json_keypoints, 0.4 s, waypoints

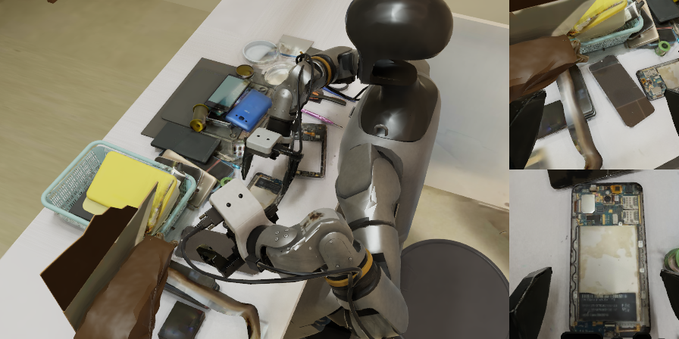R 201 30 50, 2 58 -82, 100 -9 -4, 82. L 164 274 223, 73 -32 -61, -37 -93 4, 82. Camera -61 671 892, 26 -60 -76, -92 -40 0
{"right": {"points": [198.5, -39.0, 148.2, 150.3, 34.7, 52.1, 251.6, 25.8, 48.4]}, "left": {"points": [76.4, 313.0, 296.3, 144.6, 227.2, 225.7, 182.7, 321.5, 221.3]}}

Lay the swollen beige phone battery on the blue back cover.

{"right": {"points": [196.3, -33.7, 146.2, 148.7, 33.0, 44.9, 250.3, 27.9, 44.8]}}
